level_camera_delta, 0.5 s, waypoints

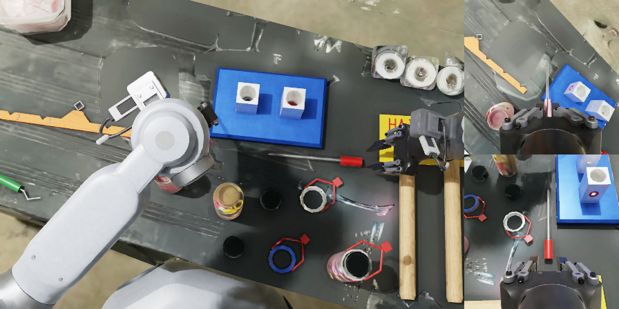R 268 1071 235, -43 90 4, 10 1 99, 32. L -61 941 269, 5 94 34, 83 -23 51, 11. Camera 1134, 0 98 22, 100 0 0

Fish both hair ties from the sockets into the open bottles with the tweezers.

R500500500500500500501 L557500514495504495489
